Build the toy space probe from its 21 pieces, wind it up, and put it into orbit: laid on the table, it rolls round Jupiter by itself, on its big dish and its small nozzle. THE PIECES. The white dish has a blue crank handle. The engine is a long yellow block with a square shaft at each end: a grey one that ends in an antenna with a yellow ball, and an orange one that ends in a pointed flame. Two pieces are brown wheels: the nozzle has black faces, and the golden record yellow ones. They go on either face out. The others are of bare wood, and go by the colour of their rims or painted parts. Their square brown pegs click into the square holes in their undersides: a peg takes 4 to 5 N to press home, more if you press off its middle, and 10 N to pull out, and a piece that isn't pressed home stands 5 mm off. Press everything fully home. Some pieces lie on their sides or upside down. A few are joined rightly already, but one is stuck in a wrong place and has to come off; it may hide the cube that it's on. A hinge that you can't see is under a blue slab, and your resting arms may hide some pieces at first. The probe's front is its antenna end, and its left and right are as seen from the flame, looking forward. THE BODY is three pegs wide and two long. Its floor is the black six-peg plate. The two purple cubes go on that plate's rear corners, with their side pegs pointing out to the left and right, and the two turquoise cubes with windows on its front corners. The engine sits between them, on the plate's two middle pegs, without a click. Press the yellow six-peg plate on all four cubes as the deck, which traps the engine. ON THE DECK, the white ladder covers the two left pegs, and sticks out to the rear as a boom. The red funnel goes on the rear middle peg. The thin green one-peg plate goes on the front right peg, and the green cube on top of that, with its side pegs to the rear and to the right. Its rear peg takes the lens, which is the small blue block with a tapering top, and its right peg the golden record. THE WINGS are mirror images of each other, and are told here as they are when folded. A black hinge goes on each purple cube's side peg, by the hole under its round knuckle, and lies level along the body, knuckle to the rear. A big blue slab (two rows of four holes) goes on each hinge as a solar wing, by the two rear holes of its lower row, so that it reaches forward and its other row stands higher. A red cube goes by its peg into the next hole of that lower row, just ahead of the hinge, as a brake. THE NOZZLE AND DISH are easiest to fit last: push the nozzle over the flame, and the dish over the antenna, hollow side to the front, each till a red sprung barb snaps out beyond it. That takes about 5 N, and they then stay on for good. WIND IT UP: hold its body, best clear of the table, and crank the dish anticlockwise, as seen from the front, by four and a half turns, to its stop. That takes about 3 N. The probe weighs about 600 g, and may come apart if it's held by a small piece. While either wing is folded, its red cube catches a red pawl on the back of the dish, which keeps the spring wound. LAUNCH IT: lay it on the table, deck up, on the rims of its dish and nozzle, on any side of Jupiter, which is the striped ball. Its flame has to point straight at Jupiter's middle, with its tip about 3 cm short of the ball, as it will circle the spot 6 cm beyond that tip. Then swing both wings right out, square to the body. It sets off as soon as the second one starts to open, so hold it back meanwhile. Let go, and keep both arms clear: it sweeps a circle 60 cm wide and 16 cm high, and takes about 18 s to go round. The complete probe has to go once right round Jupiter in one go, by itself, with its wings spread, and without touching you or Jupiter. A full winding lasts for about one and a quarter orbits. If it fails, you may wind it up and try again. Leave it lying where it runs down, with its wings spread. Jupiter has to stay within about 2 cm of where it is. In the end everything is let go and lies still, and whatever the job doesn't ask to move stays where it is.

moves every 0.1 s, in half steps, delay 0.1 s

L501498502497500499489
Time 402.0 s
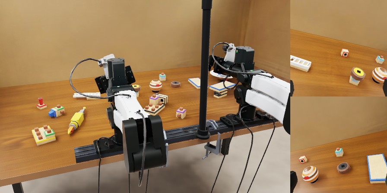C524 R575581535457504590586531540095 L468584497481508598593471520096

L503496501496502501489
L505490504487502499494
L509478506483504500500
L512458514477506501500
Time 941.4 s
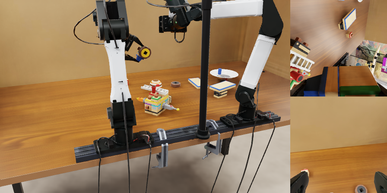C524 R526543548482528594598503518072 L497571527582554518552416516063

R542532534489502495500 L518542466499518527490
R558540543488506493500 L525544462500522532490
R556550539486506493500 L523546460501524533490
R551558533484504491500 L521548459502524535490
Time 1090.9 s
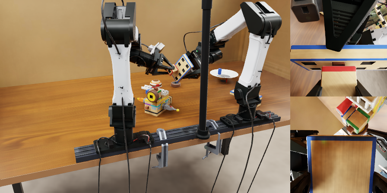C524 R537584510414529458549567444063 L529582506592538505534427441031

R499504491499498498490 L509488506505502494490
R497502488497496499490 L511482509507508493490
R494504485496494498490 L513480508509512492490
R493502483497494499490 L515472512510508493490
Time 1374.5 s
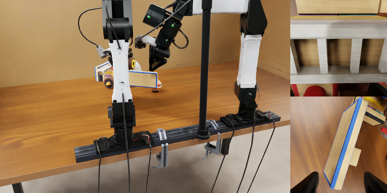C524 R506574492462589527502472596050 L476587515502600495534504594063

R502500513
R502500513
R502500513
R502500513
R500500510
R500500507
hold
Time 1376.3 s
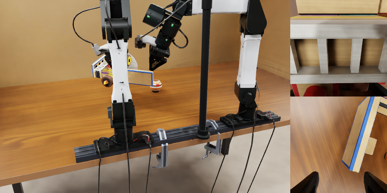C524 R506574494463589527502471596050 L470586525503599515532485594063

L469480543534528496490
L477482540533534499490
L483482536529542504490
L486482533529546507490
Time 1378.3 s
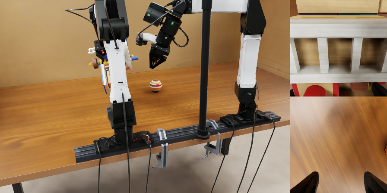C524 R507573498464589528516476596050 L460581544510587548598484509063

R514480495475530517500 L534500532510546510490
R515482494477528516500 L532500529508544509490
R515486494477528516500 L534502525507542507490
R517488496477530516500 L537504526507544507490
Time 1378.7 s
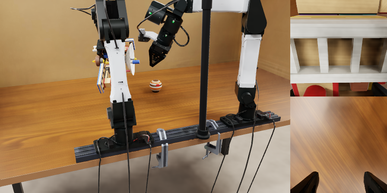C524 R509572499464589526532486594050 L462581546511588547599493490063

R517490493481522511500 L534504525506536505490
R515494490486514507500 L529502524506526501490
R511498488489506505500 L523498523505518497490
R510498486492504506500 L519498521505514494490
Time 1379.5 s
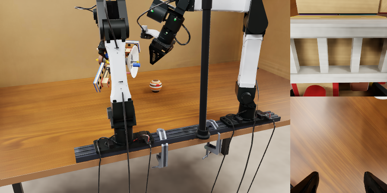C524 R509571500463589525543493590050 L464582547513588545597498477063

R511498488493500504500 L518498519504510492490
R511500488494500502500 L519498521505510494490
R509500489494500502500 L519500521507510493490
R509500489495500503500 L518500519504508492490
R509500489495500503500 L518500519504510492490
R509500489494500502500 L518500519504510492490
R514502493486514505500 L532504522506524498490
R521504498478528510500 L544510526505540504490
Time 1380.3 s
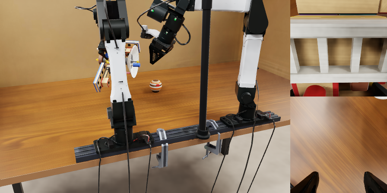C524 R510570500462589524544494590050 L464582547513588545597498476063

R524506500472538512500 L553516524503552508490
R526506499467542512500 L556520522501558512490
R522506497467544512500 L553520517502558513490
R524508496466546511500 L552518516502558513490
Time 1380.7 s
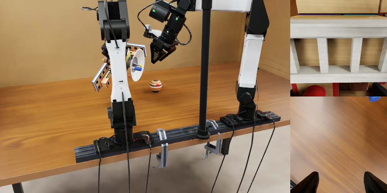C524 R512571502463590523557502582050 L468584548515590541592503460063

R525512495466546511500 L551518514502558513490
R527512494465546512500 L551522511499558513490
R527512494465546512500 L552524508498558511490
R524510493465546512500 L553526503496558512490
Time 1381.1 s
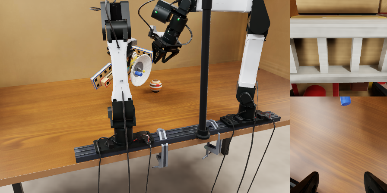C524 R515573505464591519576516563050 L475587547517593534576509436063

R522512493466546511500 L553526500495558511490
R522514493466546511500 L555528496492558510490
R522514493465546509500 L556528493490558510490
R522514493466548511500 L556530491488556508490
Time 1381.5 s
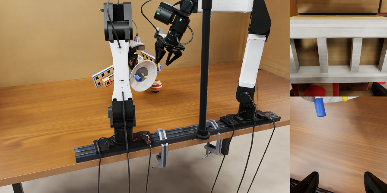C524 R517575506465593515586525544050 L481590545517595525559511420063

R520514491468548510500 L556530486488556508490
R520516491467546508500 L555532482486554507490
R519516492467546508500 L554532476483554507490
R519518492467548508500 L553532471481552508490
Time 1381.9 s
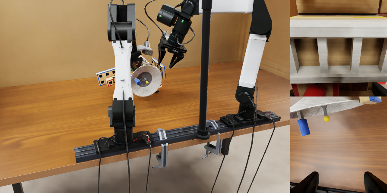C524 R521578508467594510594532515050 L489593540515598511533506406063

R519520489467548508500 L551532468478550507490
R519522489467548508500 L549530462476550507490
R519526489467546505500 L546528461474548508490
R518526488469542504500 L541528465476544507490
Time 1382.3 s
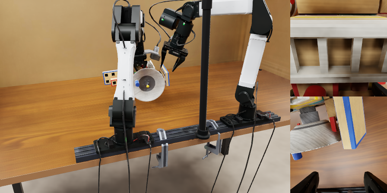C524 R524581509468594506594533488050 L495596534509600497509496401063

R514518485476530504500 L532524476482534505490
R512516485481524504500 L526526478482528502490
R510516486483522504500 L520528477481526504490
R510514486485518503500 L519528478479522502490
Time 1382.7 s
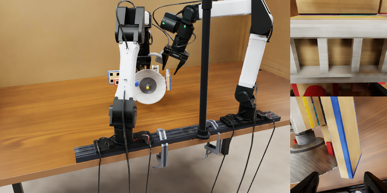C524 R525584509469595502591530471050 L499597530504599489495490401063

R510510486488514503500 L519532482479520502490
R508508487489510502500 L519534485481516501490
R508508487491508504500 L517534486481514501490
R507506488492506503500 L514534485481510501490
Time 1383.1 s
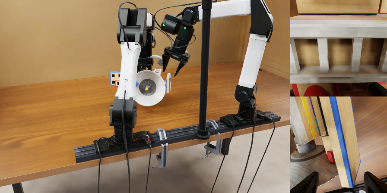C524 R526586509470595500589528463050 L500599528500599483488483402063

R505504487493504504500 L512536489481508501490
R504502488495502503500 L510530490483506500490
R505502487495502503500 L510528490484506498490
R504502488495502503500 L512524489486506497490
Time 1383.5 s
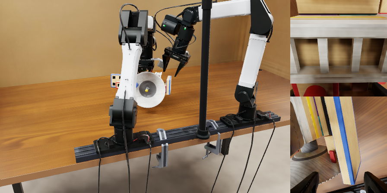C524 R526586509470595500588528461050 L501602527498598478486478403063

R504502488495500503500 L512522489488506496490
R504502488495500503500 L512522489489506498490
R504502488495500503500 L512520489489506498490
R504502488495500503500 L511520488488506496490
R504502488495500503500 L511522488488506496490
R504502488495500503500 L512520489488506496490
R505502489 L511520488486504497490
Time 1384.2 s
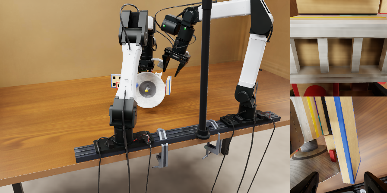C524 R526587508469595499588528461050 L501602527498598478485478404063

R503500493 L512520489489504498490
R502498496 L512522489489504498490
L511522488489504498490
L511522488489504498490
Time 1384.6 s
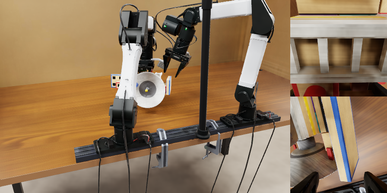C524 R527587507469595498588528461050 L501602527498598478485478404063

L511522488489504498490
L511522488489504498490
L511522488489504498490
L509520489489504498490
L508516490489504498490
L506508491493502497490
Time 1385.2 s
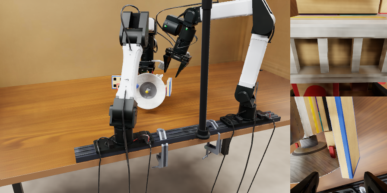C524 R527587507468595498587528460050 L502603527497597476484476404063

L505502494
L505500497
L505500497
R500502500 L504502495
R499504498 L505502494
R499510498 L505506494495500496490
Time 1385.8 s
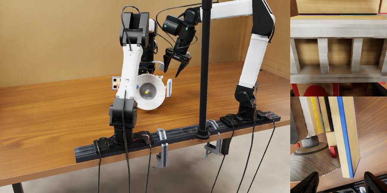C524 R527587507468595498587528460050 L502605526497597474484474405063

R499514498 L504512492495502496490
R498520497 L505516489493502497490
R499524496501500502500 L504522488493502497490
R498528494 L504526485491502497490
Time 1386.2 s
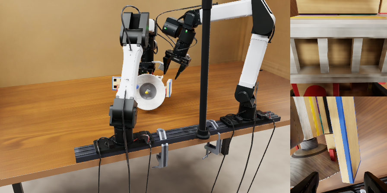C524 R527589507468595498587529460050 L502605526497597475483474405063

R500528493 L503528483491502497490
R499526491 L503528483491502497490
R499526491 L505528482491502497490
R499518491 L504522485491500497490
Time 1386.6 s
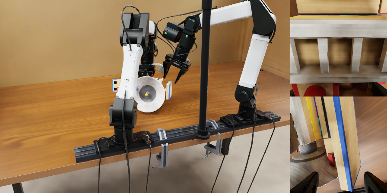C524 R527594507467594499586530459050 L502608526497596473483473405063

R499514491 L504524485491500497490
R496514491 L505524487492500498490
R498512489 L504522485492500498490
R498510489 L504522488492500498490
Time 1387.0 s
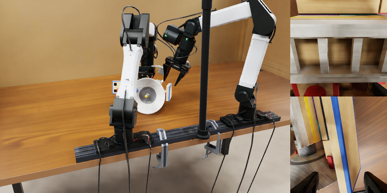C524 R527596507466594499586530458050 L502609525497596472482472406063

R498510489 L503524491494500499490
R496508491 L503524493
R498506489 L500524493
R496504491 L500524493
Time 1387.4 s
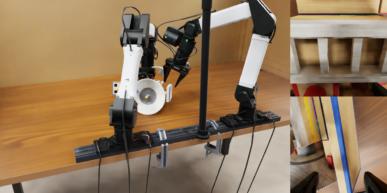C524 R527598507467594499586530458050 L502611526497596472482472406063

R496504491 L500524493494502499490
R496502491 L500524493493502500490
R496502491 L499524491493502500490
R496502491 L500524493
R498502489 L500524493494500499490
R496502491 L500524493
R498502494 L499522491493500500490
R499502496 L499522491493500500490
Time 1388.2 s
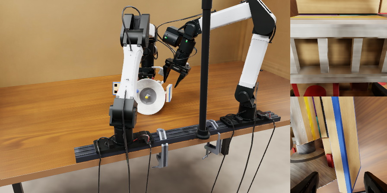C524 R527598506467594498586530459050 L502611526497596472482472406063

R499502496 L500524493493500500490
R499502496 L500524493493500500490
R499502496 L500522493494500499490
R499502496 L500524493493500500490
L500524493493500500490
L500524493493500500490
L500524493493500500490
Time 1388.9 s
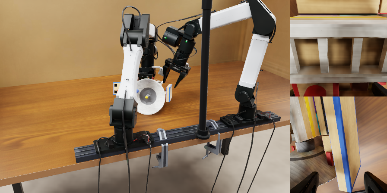C524 R526598506467594498587530460050 L502611526497596472482472406063

L500524493493500500490
R501504502 L500522493493500500490
R501506502503500501500 L499522491493500500490
R502510503 L499520491493500500490
R502512503504500499500 L499520491494500502490
R501514504507500500500 L499520491494500502490
R501518504510500500500 L498520489493500500490
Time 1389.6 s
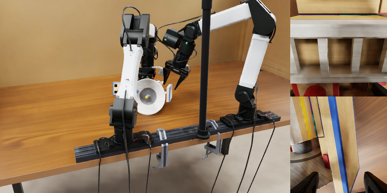C524 R526600505467594498587530460050 L502611526497596472482472406063

R504520502507502500500 L498520489493500500490
R507520503507502500500 L498520489493500500490
R511516505506498501500 L498520489494500502490
R515512504506492501500 L498520489494500502490
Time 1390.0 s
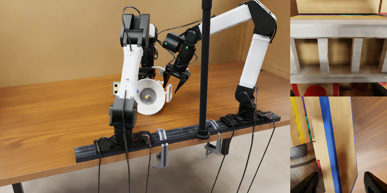C524 R527604505466594500587531461050 L502611526497596472482472406063

R522508507505484504500 L498520489494500502490
R524504510504474507500 L498520489494500502490
R533504514503464508500 L498520489494500502490
R538504513504456509500 L496520491494500502490
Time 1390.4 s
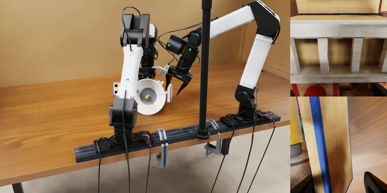C524 R529605504464593499588534468050 L502611526498596472482472406063

R540506516505450511500 L496520491494500502490
R539506515505444511500 L496520491494500502490
R538506513503442512500 L493520490493502504490
R535508512503440512500 L492518491495502506490
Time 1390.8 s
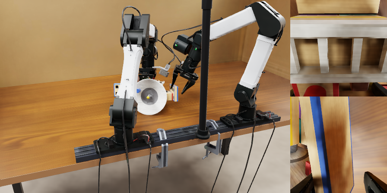C524 R535606508459591493591540488050 L504611525501596471482472406063

R533508514505438514500 L487518492496504508490
R530510516503438515500 L486516493496504508490
R525510519503438515500 L486516493496504508490
R520506525504438517500 L484516494496504508490
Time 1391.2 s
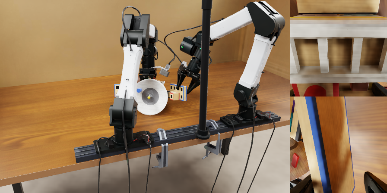C524 R542608510459589482589544511050 L504611525502596471482472406063

R512500533507438522500 L484518494496504508490
R510498537507440524500 L484518494496504508490
R508500540507440524500 L484516494496504508490
R508500543509440523500 L484516494496504508490
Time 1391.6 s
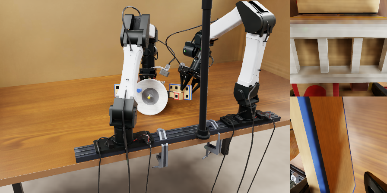C524 R546609514461587469581549534050 L504611525502596471482472406063

R504500545509442523500 L484518494496504508490
R504500548510442525500 L484516494496504508490
R502502549508444526500 L486516493496504508490
R500504550508446526500 L484516494496504508490
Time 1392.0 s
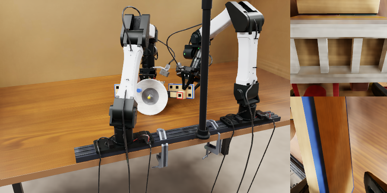C524 R548610518465584459565554554050 L504611525502596471482472406063

R496502541507460522500 L484516494496504508490
R497502538508466519500 L484516494496504508490
R499500534506470515500 L484516494496504508490
R502504535505472514500 L484516494496504508490
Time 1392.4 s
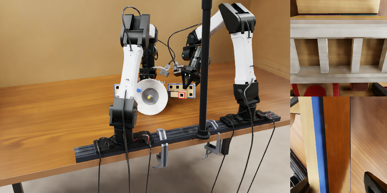C524 R548611522467582453549557566050 L504611525502596471482472406063

R503504532503478512500 L484518494496504508490
R503506532502478511500 L486516493496504508490
R503506532502478511500 L486516493496504508490
R504506531504482509500 L486516493496504508490
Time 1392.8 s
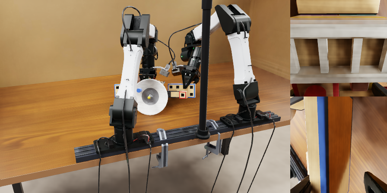C524 R547611525470580449537559572050 L504611525502596471482472406063

R504504527503486508500 L486516493496504508490
R504504524502490506500 L486516493496504508490
R505504521501494504500 L486516493496504508490
R505504518 L486516493496504508490
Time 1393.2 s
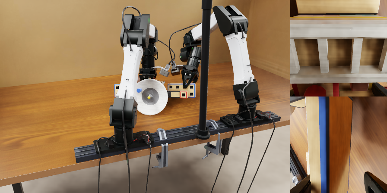C524 R547611526471580447530560575050 L504611525501596471482472406063

R505504518 L486516493496504508490
R504504517 L486516493496504508490
R504504517 L486516493496504508490
R504504517 L486516493496504508490
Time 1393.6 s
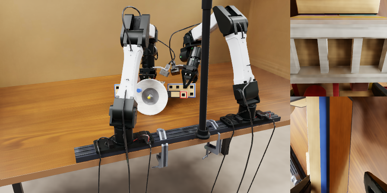C524 R547612527471580447528559575050 L504611525501596471482472406063

R504504517 L486516493496504508490
R504504517 L486516493496504508490
R503504512 L486516493496504508490
R503502508 L486516493496504508490
R502500503 L486516493496504508490
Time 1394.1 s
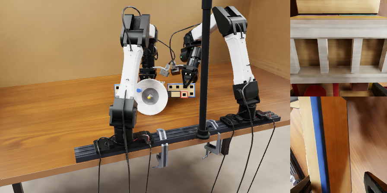C524 R548612528471580447528560575050 L504611525501596471482472406063

L486516493496504508490
L486516493496504508490
R503498501 L486516493496504508490
R504498499499500498500 L486516493496504508490
R504492499499500496500 L486516493496504508490
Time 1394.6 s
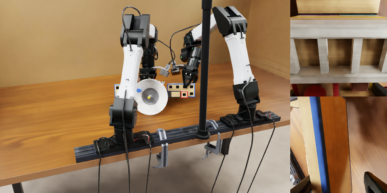C524 R548612529471580447528560575050 L504611525501596471482472406063

R504484499 L486516493496504508490
R504472502499500496500 L486516493496504508490
R503462505499500496500 L486516493496504508490
R503448512504500499500 L486516493496504508490
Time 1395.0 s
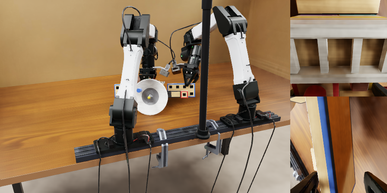C524 R549609528474580446529560574050 L504611525501596471482472406063

R504440517509500503500 L486516493496504508490
R508428519517500510500 L495510496498504504490
R509418520526500516500 L506504498498502501490
R512404521535498522500 L503502498498502501521
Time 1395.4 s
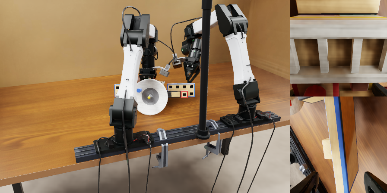C524 R551602531474581447530559575050 L504611525502596471482472406063

R515398519540498526500 L504500499498502501521
R517398518544498528500 L501498502501502502518
R517400515542498530500 L501492504
R515404512539498529500 L504472509507502500500
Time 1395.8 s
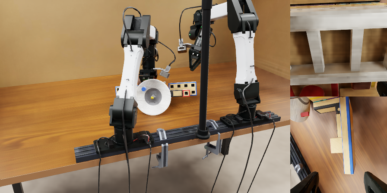C524 R554588535464586464524546585050 L504613525500595470482470406083

R511406509537496530500 L507456514511500498500
R505418504532496526500 L511430519519500496500
R501428502529496524500 L513410523525500495500
R497446495518496519500 L506388515532500493500
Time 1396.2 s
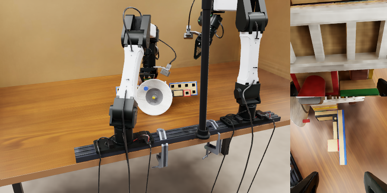C524 R558576538456587480520532593050 L505610526501596471481472406083

R494458495513498515500 L500368510539498490500
R492468491509498513500 L496380505535498491500
R492472491508498512500 L484388494533498492500
R492472491506500513500 L472398483529498493500
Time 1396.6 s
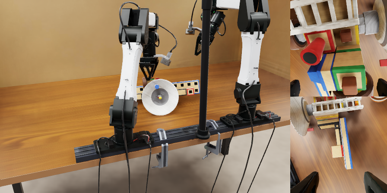C524 R558573539453587483518528594050 L506597527504599485480486403083

R490474492505500511500 L467404476525498495500
R490474492505500511500 L458410473524498496500
R489474491505500511500 L457424469519498496500
R489476491505500511500 L459434468515498497500
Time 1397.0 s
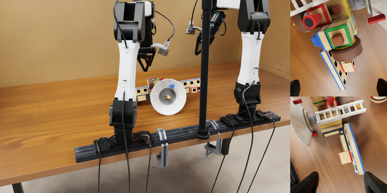C524 R559573539452586483517528595050 L502584525507600497479498402083

R492476491506500508500 L465442470513498498500
R492476491506500508500 L469450473512498499500
R492476491506500508500 L475456474511498498500
R492476491506500508500 L476460475509496499500
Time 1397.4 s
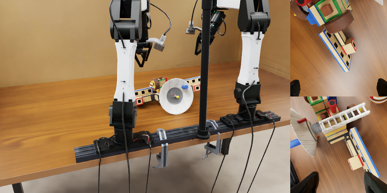C524 R558573539452586483517528594050 L498579522507600502478503402083

R492476491506500508500 L477462477509496499500
R492476491506500508500 L480462477509496499500
R490478492504500509500 L481464479509496499500
R492486496502500506500 L481464479509496499500
